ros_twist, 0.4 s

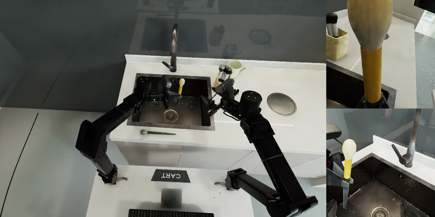R 307 -145 294, 72 64 -26, 66 -75 -1, 65. L 347 -19 214, 17 -97 -17, -94 -22 26, 13. Camera -143 34 912, 51 2 -86, 4 -100 0

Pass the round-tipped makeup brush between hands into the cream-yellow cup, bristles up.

right_twist: {linear: {x: 0.001, y: 0.029, z: 0.002}, angular: {x: 0.00, y: -0.01, z: 0.06}}
right_gripper: {position: 0.066}
left_twist: {linear: {x: -0.004, y: -0.138, z: 0.016}, angular: {x: -0.12, y: -0.34, z: -0.35}}
left_gripper: {position: 0.000}
